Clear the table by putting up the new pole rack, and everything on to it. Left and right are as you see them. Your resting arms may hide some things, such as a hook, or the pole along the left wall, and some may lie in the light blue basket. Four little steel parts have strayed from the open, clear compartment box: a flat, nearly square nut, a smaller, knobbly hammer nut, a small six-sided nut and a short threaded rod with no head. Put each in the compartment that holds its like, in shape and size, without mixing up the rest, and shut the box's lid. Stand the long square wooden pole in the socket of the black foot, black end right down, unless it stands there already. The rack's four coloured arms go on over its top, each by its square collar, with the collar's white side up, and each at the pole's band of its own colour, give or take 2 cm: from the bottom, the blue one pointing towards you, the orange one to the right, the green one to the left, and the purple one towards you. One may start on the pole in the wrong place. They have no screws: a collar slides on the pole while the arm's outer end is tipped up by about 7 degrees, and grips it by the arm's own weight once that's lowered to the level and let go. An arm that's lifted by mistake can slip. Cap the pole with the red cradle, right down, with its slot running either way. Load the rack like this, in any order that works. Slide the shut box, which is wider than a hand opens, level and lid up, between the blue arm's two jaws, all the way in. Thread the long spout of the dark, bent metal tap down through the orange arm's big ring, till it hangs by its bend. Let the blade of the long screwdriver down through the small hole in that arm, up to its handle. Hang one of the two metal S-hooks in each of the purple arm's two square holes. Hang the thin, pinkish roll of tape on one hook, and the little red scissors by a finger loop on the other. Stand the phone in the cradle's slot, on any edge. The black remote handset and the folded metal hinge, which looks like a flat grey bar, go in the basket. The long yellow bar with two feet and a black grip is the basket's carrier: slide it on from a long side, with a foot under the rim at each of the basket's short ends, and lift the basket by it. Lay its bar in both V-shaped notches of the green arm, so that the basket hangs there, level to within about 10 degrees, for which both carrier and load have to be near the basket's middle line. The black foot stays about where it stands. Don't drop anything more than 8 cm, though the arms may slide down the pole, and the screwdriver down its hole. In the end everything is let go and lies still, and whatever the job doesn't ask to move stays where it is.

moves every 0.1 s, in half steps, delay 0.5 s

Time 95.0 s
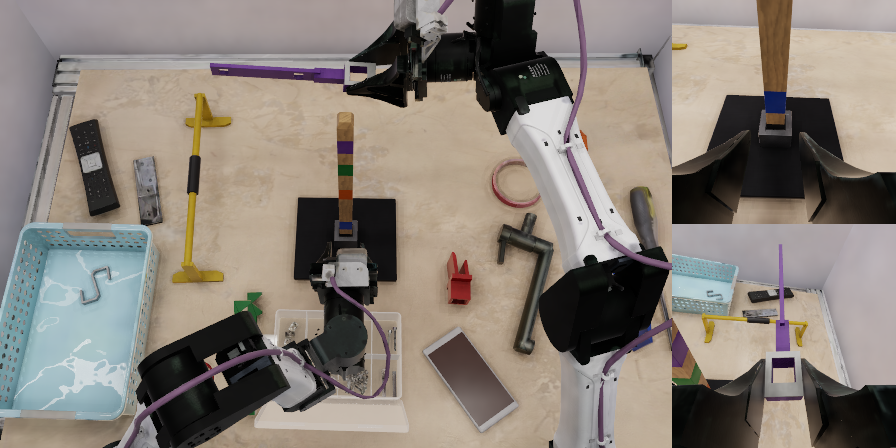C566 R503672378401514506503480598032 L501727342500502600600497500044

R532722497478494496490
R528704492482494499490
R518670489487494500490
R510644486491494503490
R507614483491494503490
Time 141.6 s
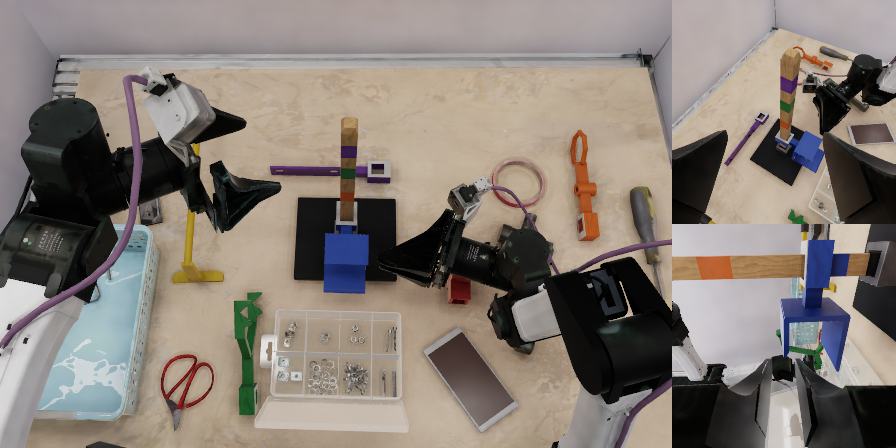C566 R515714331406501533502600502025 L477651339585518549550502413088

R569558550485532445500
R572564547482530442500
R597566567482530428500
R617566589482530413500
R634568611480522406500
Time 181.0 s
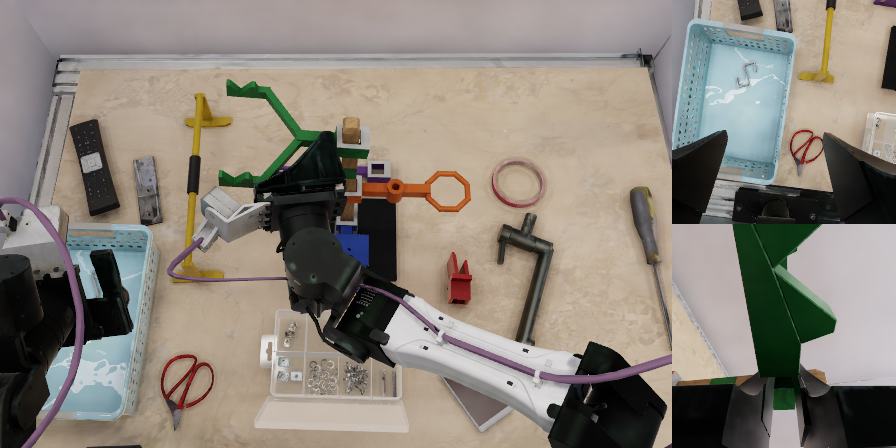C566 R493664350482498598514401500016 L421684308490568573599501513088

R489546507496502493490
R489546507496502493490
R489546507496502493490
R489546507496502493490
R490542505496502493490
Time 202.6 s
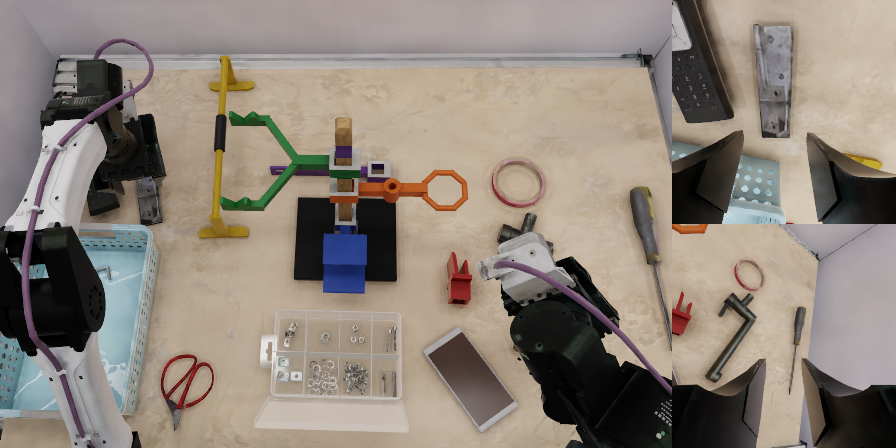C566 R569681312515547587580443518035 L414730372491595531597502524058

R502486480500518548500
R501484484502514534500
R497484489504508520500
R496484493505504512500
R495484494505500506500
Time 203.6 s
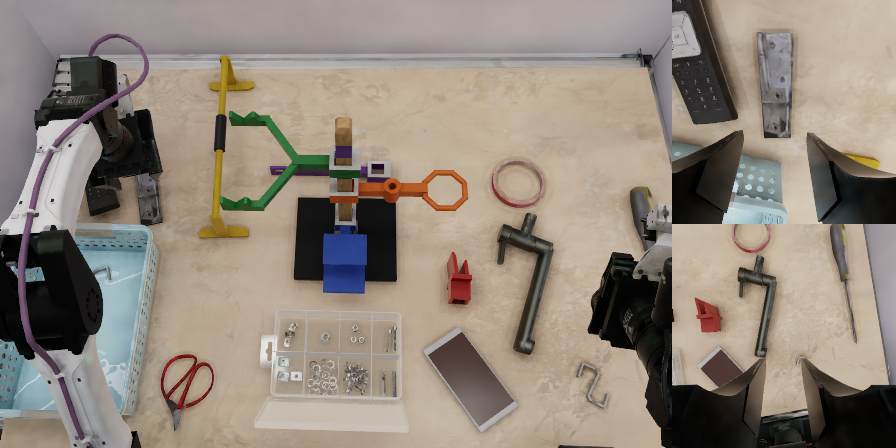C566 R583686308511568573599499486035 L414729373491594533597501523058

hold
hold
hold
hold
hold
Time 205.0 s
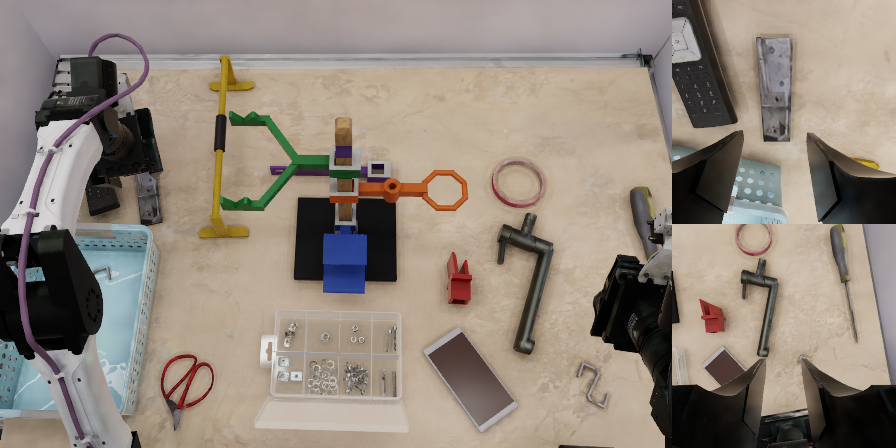C566 R584684307511567574599500485035 L414730374491593536597501523058

L494538505
L495530503
L496530501
L496530499
L496528499
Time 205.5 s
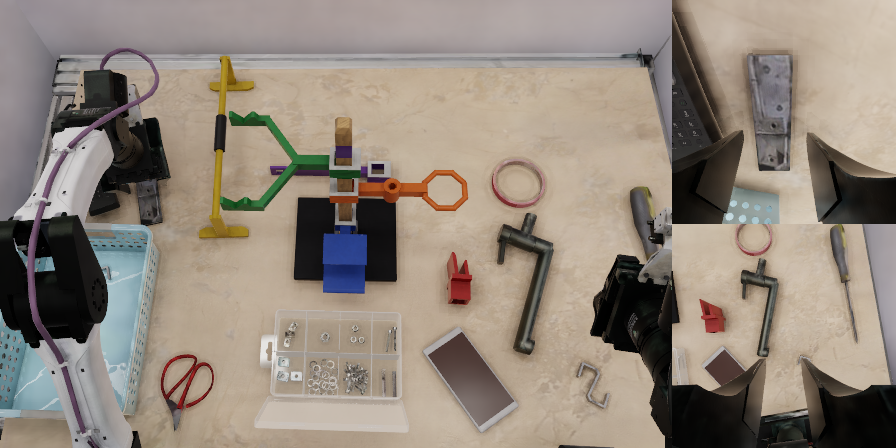C566 R584684307511567574599500485035 L414741376491594534597501523058

L496522499
L496508501
L497496503
L499496504
L499496504
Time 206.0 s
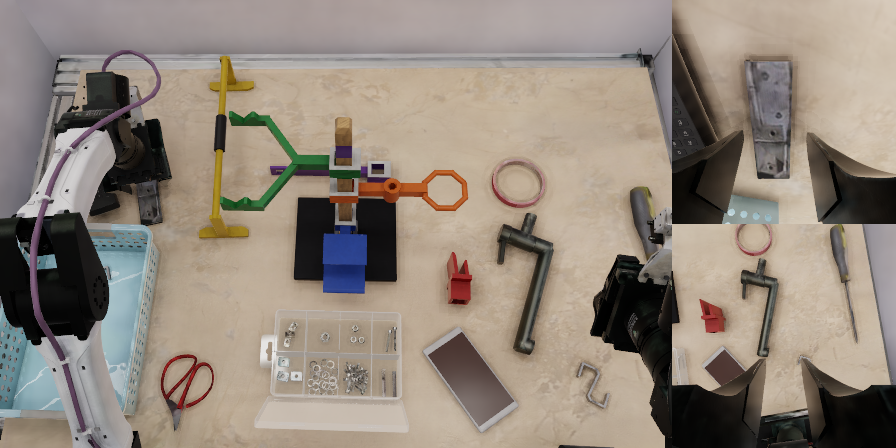C566 R584684307511567574599500485035 L414743377491594533597501523058

L499496504
L499496504
L499496502
L499496502
L501496502
L499496502
L499496502
L501496502502500501460
L499496502502500501460
L499498502502500501460
L501498502502500501463
L501498502502500501463
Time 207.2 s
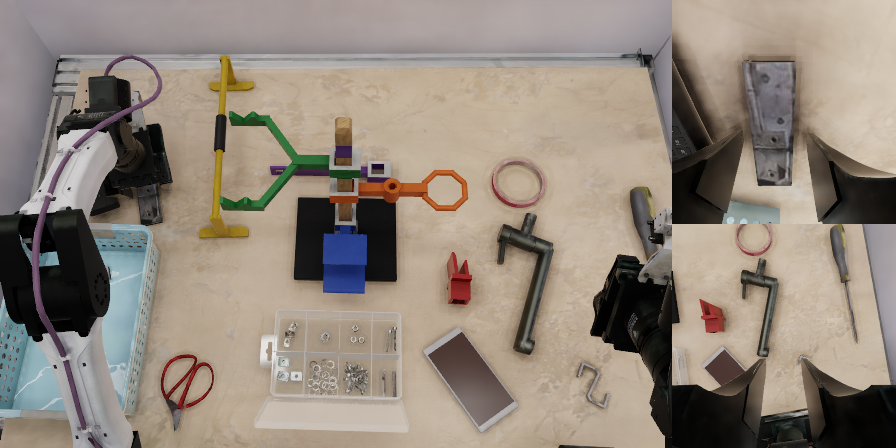C566 R584684307511567574599500485035 L413745376492594532597501523058

L501498502502500501463
hold
hold
hold
hold
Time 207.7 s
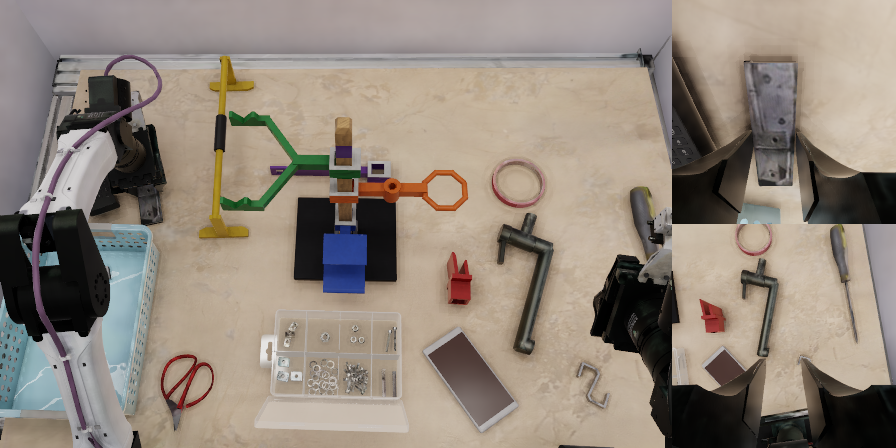C566 R584684307511567574599500485035 L413745377491594532597501523038

L502488494498500499490
L503476489496500499490
L501448484492502498490
L501418477490502499490
L491374474490504499490
L481348467490506499490
L468328447492508500490
L459318429492510500490
L441334399492514500490
L429344383496518501490
L418386356498520501490
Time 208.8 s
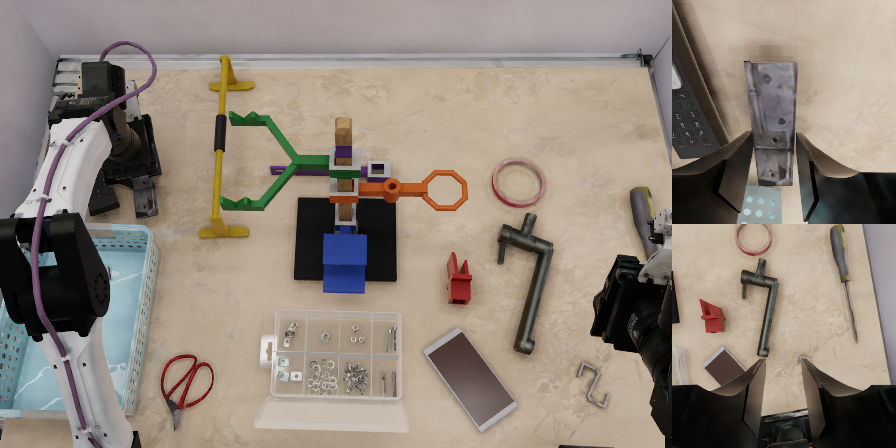C566 R584684307511567574599500485035 L413733378492595531598501522038

L411424344501524502490
L424476327498524501490
L437508333499526502490
L459530344504528501490
L474542348508528502490
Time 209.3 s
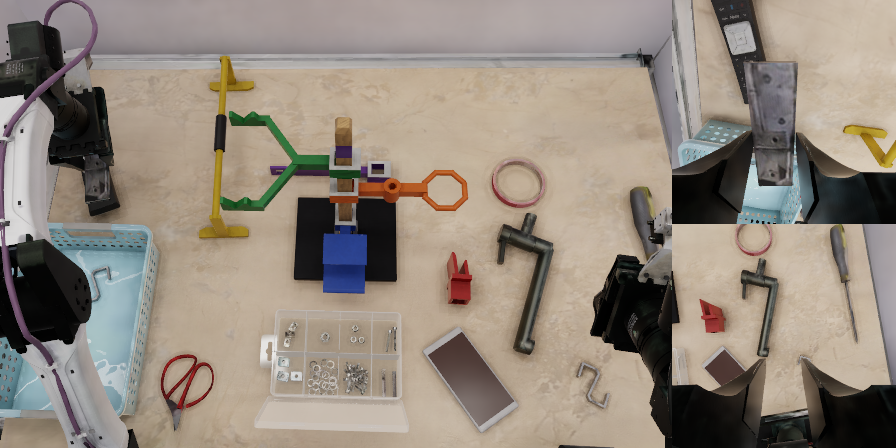C566 R584684307511567574599500485035 L400707368493594533599502517038

L493546356510528503490
L505548366510524503490
L515538388510522501490
L519532403508520500490
L517518430507514498490
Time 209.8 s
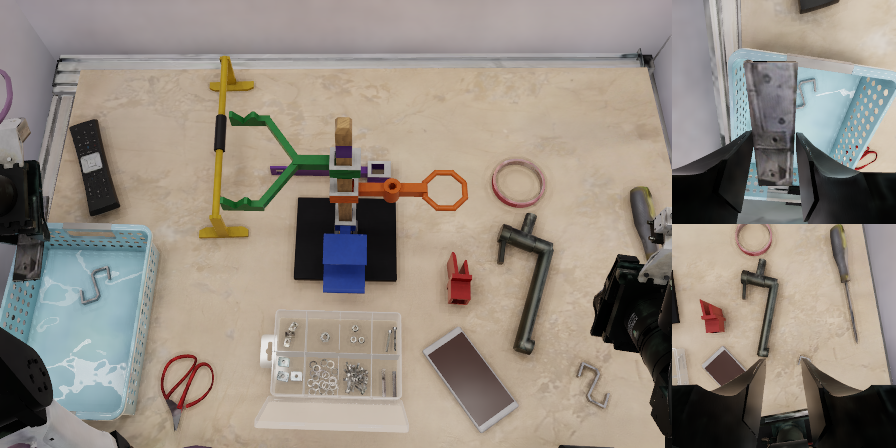C566 R584684307511566574599500485035 L386710332496596528600501508038

L517512449505510497490
L515504471503508497490
L515504484502506494490
L515504492500506494490
L515504492500504494490
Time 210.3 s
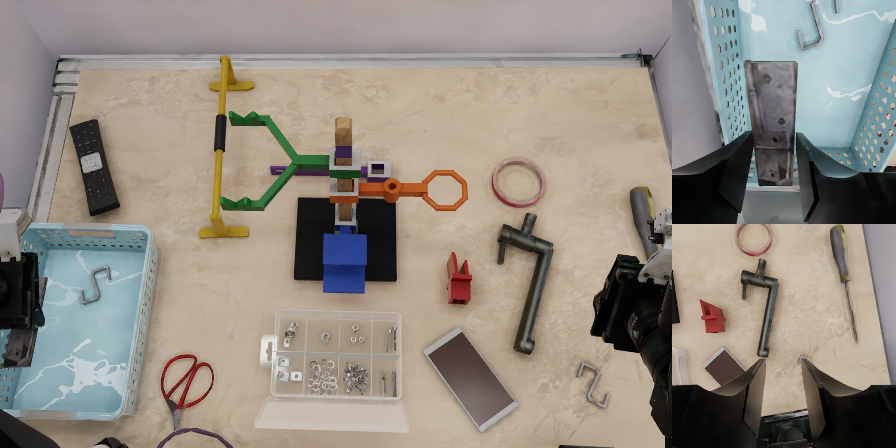C566 R584684307511566574599500485035 L387718307497595531600503500038

L515504492500502494490
L515504492500502494490
L513504491
L511502493
L508500494
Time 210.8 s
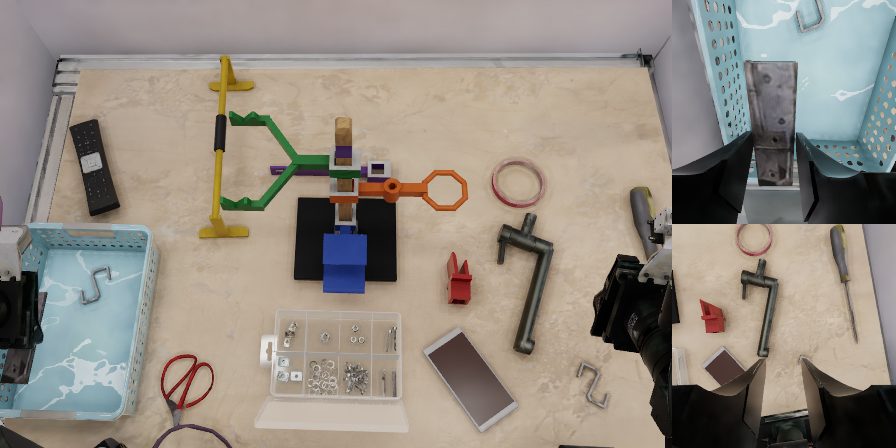C566 R584684307511566574599500485035 L387718305497594533600504498038

L506500493
L504500493
L504500495
hold
hold
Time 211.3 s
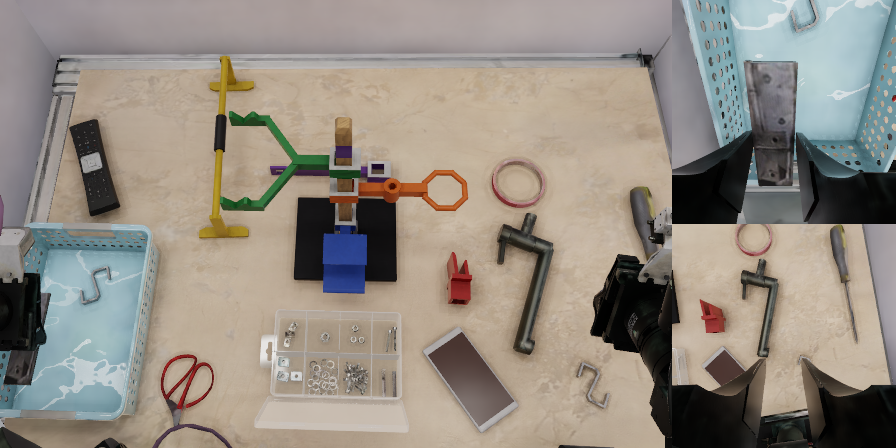C566 R584684307511566574599500485035 L388718304499594534600502497038

hold
hold
L494512507501500502490
L491522510503500505490
L487550515505500506490
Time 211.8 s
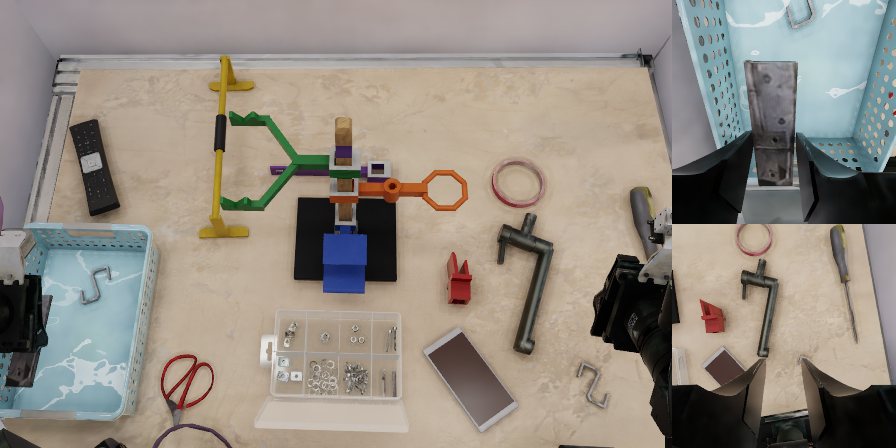C566 R584684307511566574599500485035 L389718303500595533600501497038

L484570520506500508490
L481592521508500509490
L480602523506500508490
L479598521505500506490
L481586521505500506490
L482562518505500506490
L487546515503500505490
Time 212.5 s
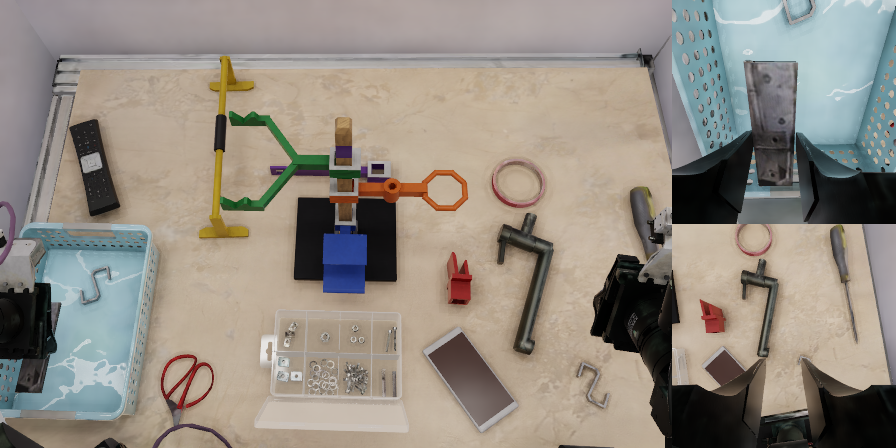C566 R584684307511566574599500485035 L390727302501595532600500497038

L487526515
L488516513
L489510509
L491510508
L494510507
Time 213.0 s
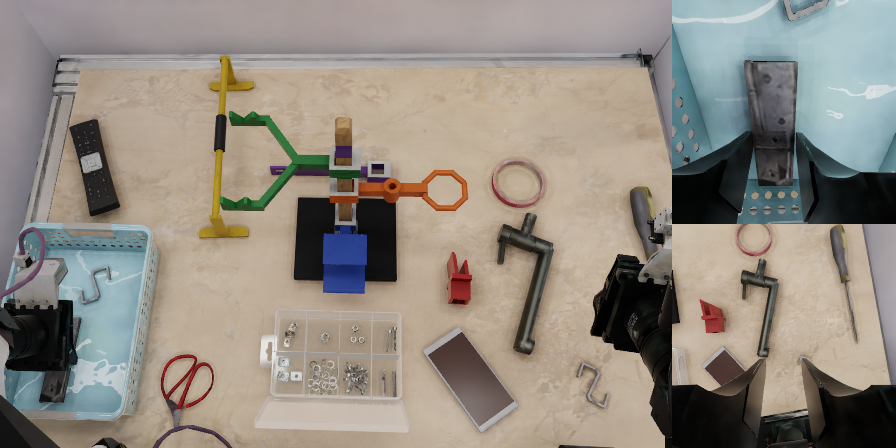C566 R584684307511566574599500485035 L390743302502595531600499497038

L494510507
L494508505
L495506503
L495506503
L496506501
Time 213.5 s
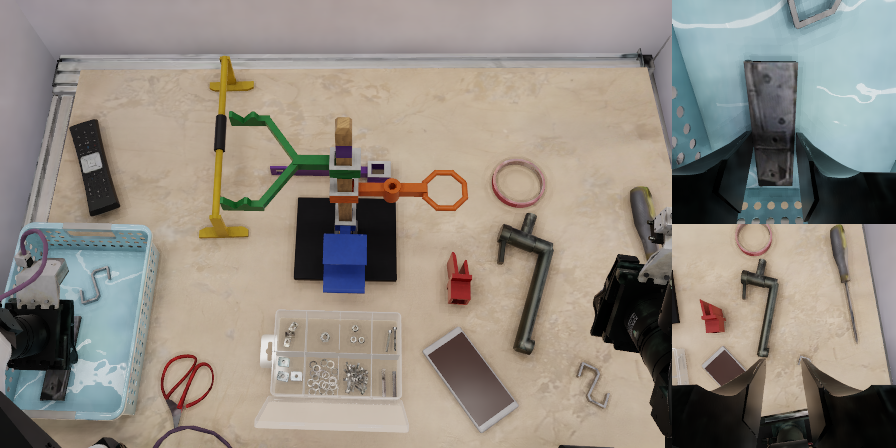C566 R584684307511566574599500485035 L390744303501595532600500497038

L495506503
L496506501
L496506501
L494506500
L495506503
L495506503
L495506503
L494506500
L496506501499500502514
L496506501499500502512
L495506503499500502512
L501506498
L501506496
L501506496
L501506496
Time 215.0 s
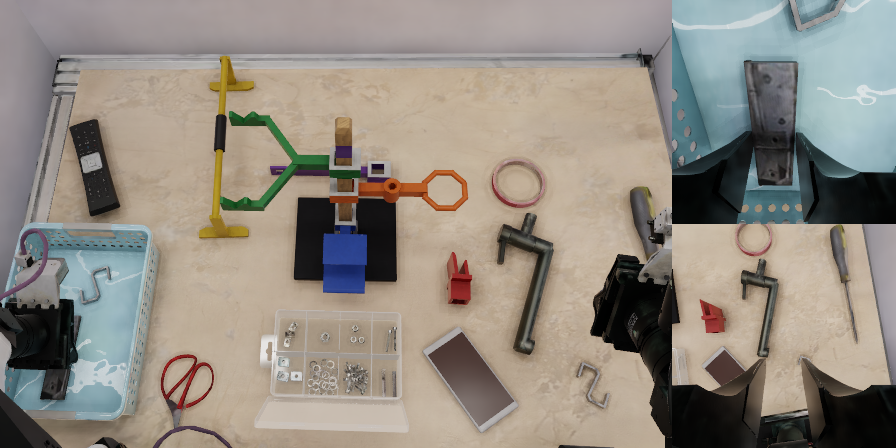C566 R584684307511566574599500485035 L389744303500594533600501497048

L505494491495500496500
L511480484491500495500
L514446481492500493500
L517414478490500493500
L505380489
L501364496501500502500
L501384496501500502500
L504410493501500502500
L510446488
